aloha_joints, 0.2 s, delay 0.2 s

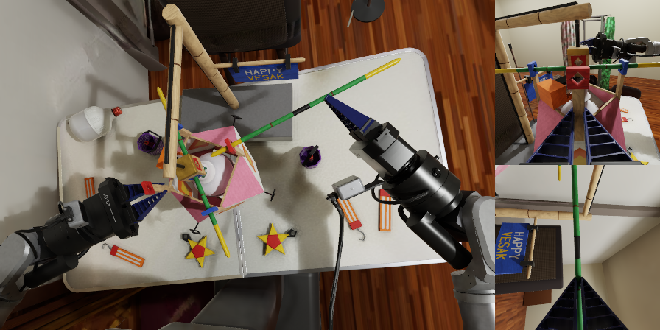R joints 0 -57 0 -100 13 -42 -113, 443 -243 418, 63 76 15, -16 -7 99, 8. L joints 11 60 -10 -130 -37 -28 7, 303 76 366, 42 -91 0, -91 -42 -1, 14. Camera 284 -201 903, 11 19 -98, 0 -98 -19
[0.199, 1.048, -0.182, -2.274, -0.654, -0.495, 0.116, 0.13, 0.009, -1.000, 0.006, -1.741, 0.227, -0.737, -1.980, 0.07]

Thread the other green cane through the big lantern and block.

[0.199, 1.048, -0.182, -2.275, -0.654, -0.495, 0.116, 0.00, 0.050, -0.989, 0.017, -1.854, 0.246, -0.659, -1.993, 0.05]
